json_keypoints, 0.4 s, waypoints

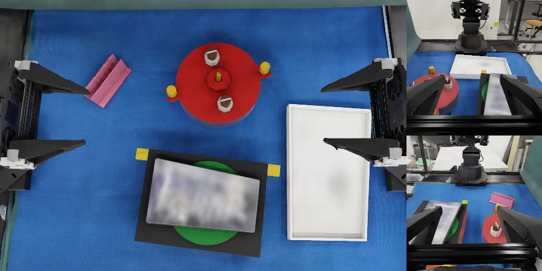R 2 -182 282, 0 100 -7, 100 1 3, 69. L -5 181 295, -1 -100 -7, -100 1 2, 69. Camera -141 -7 792, 21 2 -98, 1 -100 -2
{"right": {"points": [2.5, -302.1, 290.5, -42.2, -182.6, 281.1, 46.4, -182.1, 283.9]}, "left": {"points": [-3.9, 301.1, 303.1, -49.2, 181.7, 295.4, 39.4, 181.1, 293.9]}}

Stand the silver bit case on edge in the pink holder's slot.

{"right": {"points": [-8.9, -274.1, 300.1, -52.5, -164.1, 257.0, 23.8, -160.8, 255.8]}, "left": {"points": [-10.4, 304.1, 304.1, -53.6, 189.0, 275.7, 22.7, 183.3, 288.9]}}
